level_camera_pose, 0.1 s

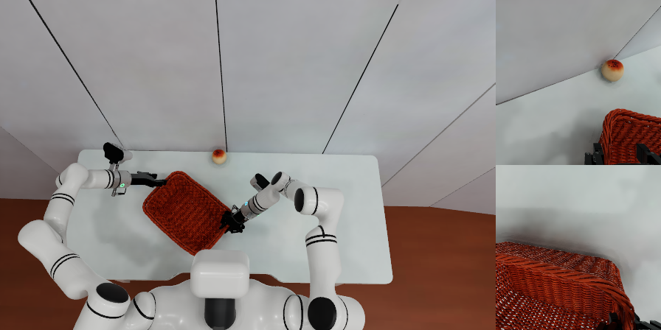R -56 1283 294, -57 79 -22, 72 36 -59, 14. L -292 1233 456, 56 78 29, 77 -35 -54, 46. Camera 1368, 2 92 38, 100 -2 0
R486821323443579478572536441014 L427808364556578529577465446046

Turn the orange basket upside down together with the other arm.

R487821324443579476574536443000
